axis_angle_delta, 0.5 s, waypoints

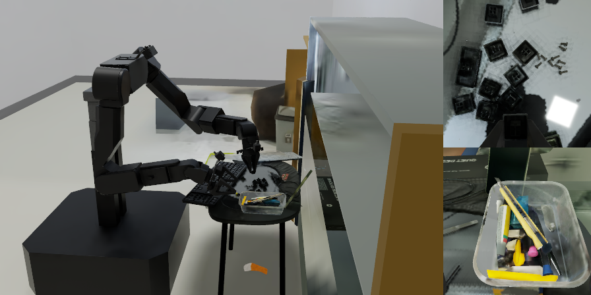R 448 -224 88, 94 0 -35, 0 -100 0, 99. L 509 17 50, 17 -39 -90, -92 -39 0, 15. Camera 562 -1767 802, -10 93 -34, 99 10 0

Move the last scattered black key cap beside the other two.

right position: -0.1 0.0 -0.2; gripper: 9.9
left position: 1.8 -6.3 0.4; rotation: -0.05 -0.01 1.00 14.6; gripper: 0.0
